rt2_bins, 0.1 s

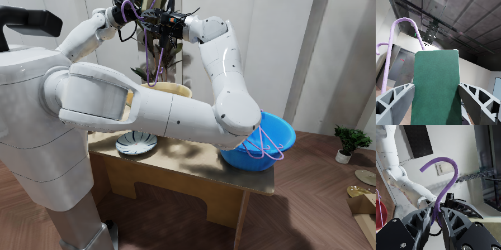R 376 -83 582, -3 99 14, 35 -12 93, 14. L 450 -68 639, -5 -94 35, -92 18 35, 58. Camera -286 -516 637, 79 33 -51, 38 -92 0

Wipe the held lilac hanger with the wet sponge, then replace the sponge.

0 128 128 128 128 128 128 255 133 127 133 128 128 128 200
